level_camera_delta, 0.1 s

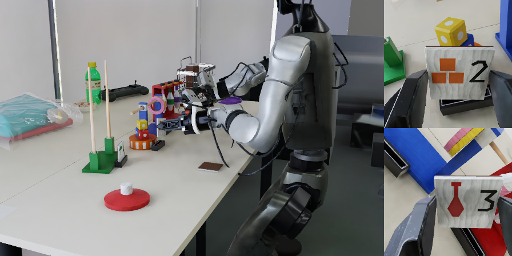R -16 320 1414, -93 35 5, -20 -63 75, 45. L -73 336 1195, -91 23 35, 40 23 89, 45. Camera 400, 0 27 96, 100 0 0

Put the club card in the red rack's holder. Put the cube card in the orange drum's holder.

R495490523488517514489 L495506503512492511489
